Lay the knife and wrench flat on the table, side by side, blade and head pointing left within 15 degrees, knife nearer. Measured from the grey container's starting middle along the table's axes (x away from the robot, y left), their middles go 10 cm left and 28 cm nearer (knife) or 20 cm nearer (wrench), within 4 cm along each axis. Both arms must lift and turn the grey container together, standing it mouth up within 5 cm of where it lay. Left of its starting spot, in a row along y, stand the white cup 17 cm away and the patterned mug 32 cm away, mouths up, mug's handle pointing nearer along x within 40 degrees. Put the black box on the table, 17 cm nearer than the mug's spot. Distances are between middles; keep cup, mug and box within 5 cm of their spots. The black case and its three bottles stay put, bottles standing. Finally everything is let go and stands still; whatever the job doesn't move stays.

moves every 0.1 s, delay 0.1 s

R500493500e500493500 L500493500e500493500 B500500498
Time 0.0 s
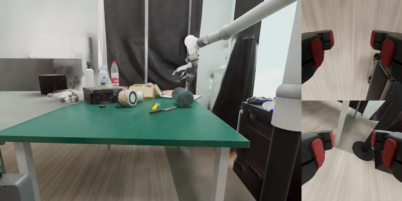C512 R608645299498537593592466516106e667601234 L392642336500600499600500499106e356578306 E500512

R501484502e500486500 L498486501e499486500
R501481502e499481502 L498483501e500483499
R500479502e498480502 L498482500e499481499
R500479502e499481501 L498482500e499481499
R501481502e498480503 L498483501e500482499
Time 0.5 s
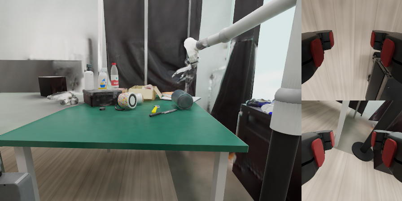C511 R606645300497538593592466517106e666602236 L391641335500600499600500500106e354578306 E500512

R501479502e498479503 L498482501e500481499
R501479502e499481501 L498482500e499481499
R501481501e498480503 L498483500e500482498
R500479502e498479503 L498482501e500481498
R500479502e499480502 L498482501e500481499
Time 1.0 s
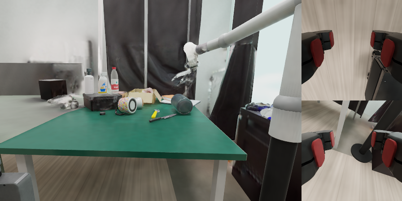C511 R607647298497538593592465517106e667603234 L391643335500600499600500499106e355580306 E500512

R501479502e500481501 L498482501e500482499
R501481502e499481502 L498483500e500482499
R501480502e499479502 L499482500e499481499
R500480502e499481501 L498482501e499481499
R500480502e498481502 L498483501e500482499
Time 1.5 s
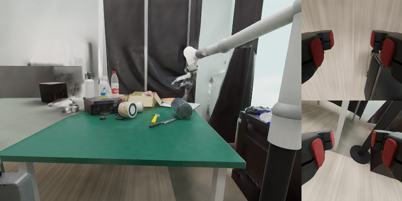C511 R608648297498538593593466516106e667605232 L392644336500600499600500498106e356581307 E500512

R501479502e498479503 L498482500e500481499
R501479502e499480502 L498482500e500481499
R501481501e498480503 L498483501e500482498
R500479502e498479503 L498482501e500481498
R500479502e499480502 L498482501e500481499
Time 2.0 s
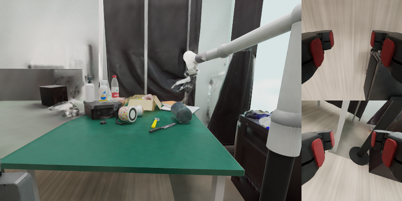C513 R607648301496538593592465518106e668605237 L391645333500600499600500501106e355581303 E500512

R501479502e500481501 L498482501e499481499
R501481502e499481502 L498483500e500483499
R501479502e499479502 L498482500e500481499
R500480502e499481501 L498482501e499481499
R501481502e498481502 L498483501e500482499
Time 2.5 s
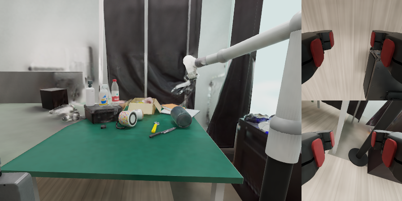C511 R608644300496538593592466518106e668601236 L391641334500600499600500500106e356578304 E500512

R501479501e498479503 L498482501e500481499
R500479502e499481501 L499482500e500481499
R500480502e500482500 L498482500e499481500
R501481502e499481502 L498483501e500482499
R501479502e499480502 L498482501e500481499
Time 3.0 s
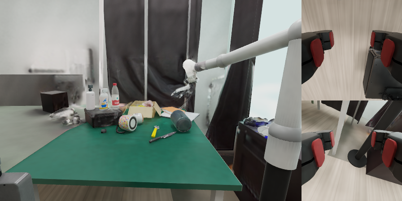C512 R606646296498538593592465516106e665603231 L390642333500600499600500499106e354579304 E500512

R501479502e499481501 L498482501e499481499
R501481501e498481502 L499483500e500482499
R500479502e498479502 L498482500e500481499
R500479502e499480501 L498482501e500481499
R501481502e498480503 L498482501e500482499
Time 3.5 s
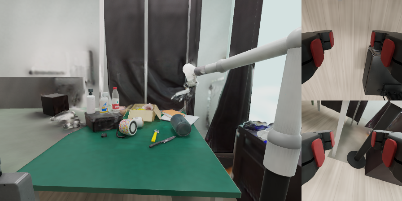C512 R607645300497538593592466517106e667603235 L391642336500600499600500499106e355579307 E500512

R501480502e498479503 L498481500e500481498
R501479502e499480502 L498482500e499481499
R501480501e498480503 L498483501e500482498
R501479502e498478503 L498482501e500481498
R500479502e499480502 L498482501e500481499
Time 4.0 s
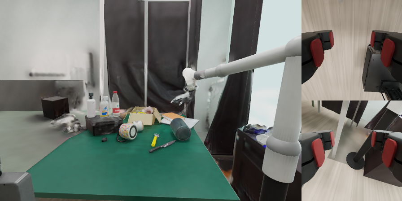C511 R606645298497538593592465517106e666602234 L390641334500600499600500500106e354578305 E500512

R500480502e499481501 L498482501e499481499
R501481502e498481503 L498483500e500483498
R501479502e498479503 L498482500e500481498
R500479502e499480501 L498482501e499481499
R501481502e498480503 L498483501e500482499
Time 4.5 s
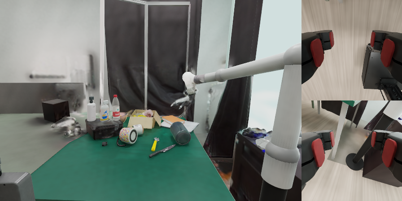C511 R608645302496538593592466518106e668602238 L392641336500600499600500501106e356578306 E500512

R501479502e498479503 L498482501e500481498
R500479502e499480502 L498482500e500482499
R500481501e498480503 L499483500e500482498
R501480502e498478503 L499482501e500481498
R501479502e499479503 L498482501e500481499
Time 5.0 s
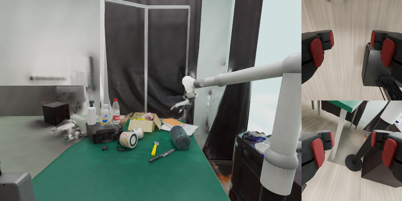C512 R607648298497538593592465517106e666605233 L391644334500600499600500499106e355581305 E500512

R501479502e499481501 L498482501e499481499
R500481502e498481503 L498483500e499482498
R500479502e498479503 L498482500e500481498
R501479502e499480501 L498482501e500482499
R501480502e500481501 L498482501e500482500
